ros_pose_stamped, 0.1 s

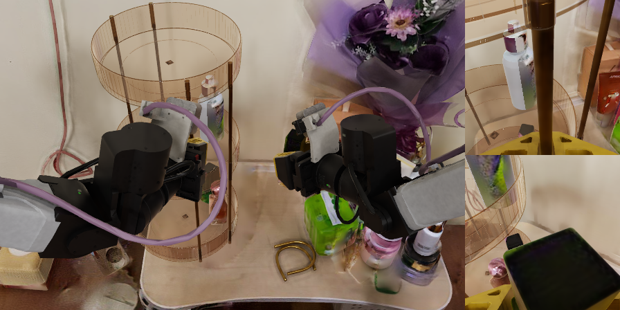R 350 -97 253, 75 56 -36, 59 -81 -2, 35. L 287 58 331, 91 -32 -24, -34 -94 -1, 5. Camera -225 -15 806, 72 2 -69, 3 -100 0
right_pose: {position: {x: 0.3501, y: -0.0972, z: 0.2526}, orientation: {x: -0.786, y: -0.249, z: -0.536, w: 0.184}}
right_gripper: {position: 0.0348}
left_pose: {position: {x: 0.2874, y: 0.0582, z: 0.3314}, orientation: {x: 0.776, y: -0.137, z: 0.607, w: 0.102}}
left_gripper: {position: 0.0055}

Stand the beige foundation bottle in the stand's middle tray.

right_pose: {position: {x: 0.3568, y: -0.0718, z: 0.3030}, orientation: {x: -0.690, y: -0.335, z: -0.577, w: 0.280}}
right_gripper: {position: 0.0281}
left_pose: {position: {x: 0.2863, y: 0.0583, z: 0.3237}, orientation: {x: 0.784, y: -0.140, z: 0.596, w: 0.102}}
left_gripper: {position: 0.0002}
